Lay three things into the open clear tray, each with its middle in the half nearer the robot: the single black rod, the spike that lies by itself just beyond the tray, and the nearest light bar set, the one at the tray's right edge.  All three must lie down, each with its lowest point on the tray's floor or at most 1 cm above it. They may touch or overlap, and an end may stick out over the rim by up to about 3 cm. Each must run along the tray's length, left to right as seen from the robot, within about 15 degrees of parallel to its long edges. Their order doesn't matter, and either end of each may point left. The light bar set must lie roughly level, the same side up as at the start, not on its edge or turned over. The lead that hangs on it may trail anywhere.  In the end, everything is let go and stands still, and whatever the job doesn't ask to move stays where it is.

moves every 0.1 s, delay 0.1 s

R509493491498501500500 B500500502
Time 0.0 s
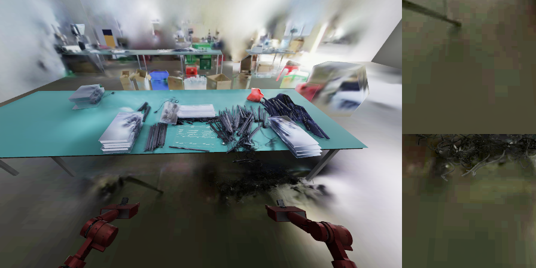C540 R599700332499580561600501501074e605642216 L401701335502579561600498499074e392642220 E500540

R519487481496502500500
R529481472493504501500
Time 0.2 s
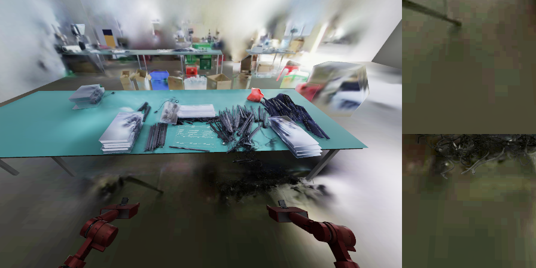C540 R601698329499581559600501500074e606642214 L401701335502579561600498499074e392642220 E500540

R536476465491505501500
R538474463491504500500
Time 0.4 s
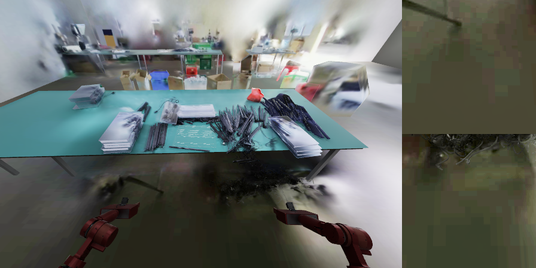C540 R608694322500584554600502496074e610641212 L401701335502579561600498499074e392642220 E500540

R538475462492504500500
R538475462491505501500
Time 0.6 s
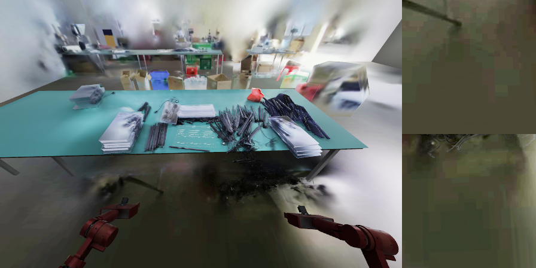C540 R617688314502587548600502492074e615640209 L401701335502579561600498499074e392642220 E500540

R538474462491505501500
R539473463492504500500
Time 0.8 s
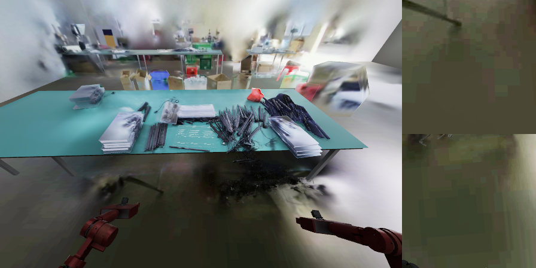C540 R625682306503591542599503488074e621637207 L401701335502579561600498499074e392642220 E500540

R538474463491504500500
R538474463491505501500
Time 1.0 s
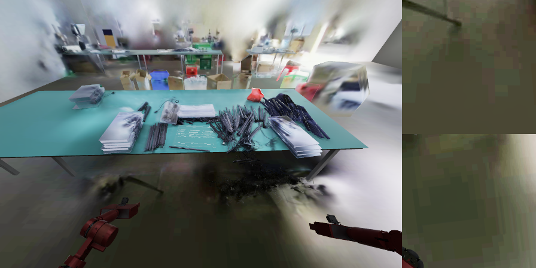C540 R633677298504593536599502484074e627635205 L401701335502579561600498499074e392642220 E500540

R538473463491505501500
R535474464492504500500
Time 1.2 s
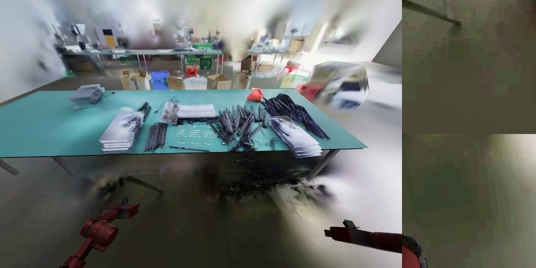C540 R641671289504595530598502480074e633631203 L401701335502579561600498499074e392642220 E500540

R534475466492504500500
R525483475494503501500
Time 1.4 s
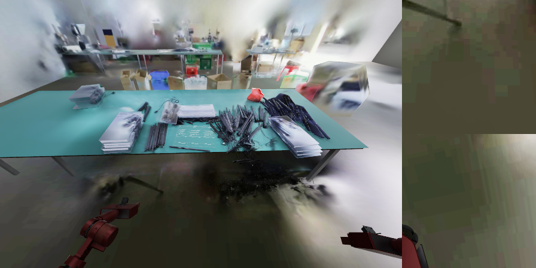C540 R649665282505597524597501477074e639628201 L401701335502579561600498499074e392642220 E500540

R517488484496501500500
R508494491
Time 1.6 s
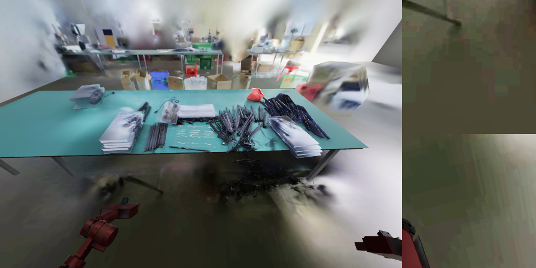C540 R654662277505598520597500474074e642625200 L401701335502579561600498499074e392642220 E500540

R501498498
hold
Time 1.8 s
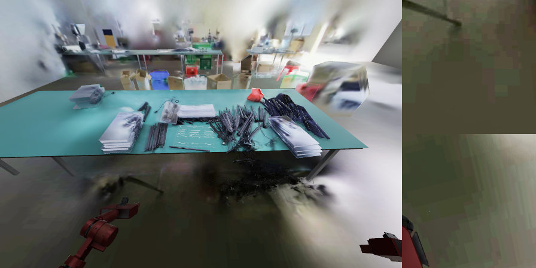C540 R655661276505598519596500474074e643624200 L401701335502579561600498499074e392642220 E500540

hold
B505500504
B510500507
B515500509
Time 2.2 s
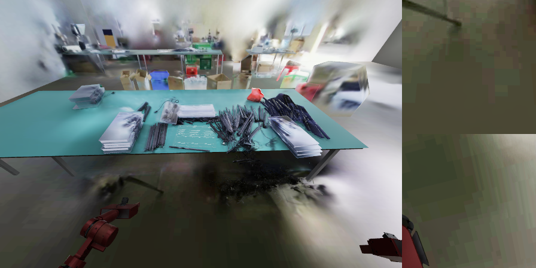C540 R655661275505598519597500474074e643624200 L401701335502579561600498499074e392642220 E500540

B518500511
B519500512
